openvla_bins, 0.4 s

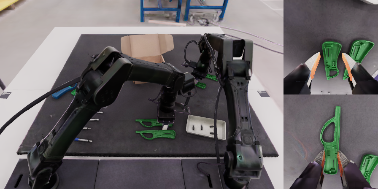R 276 -65 952, -14 68 72, 45 -60 66, 31. L 94 112 767, -2 72 70, -3 70 -72, 54. Camera 623, -1 -73 -69

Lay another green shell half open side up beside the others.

127 122 122 128 128 128 0 127 122 123 128 128 128 151
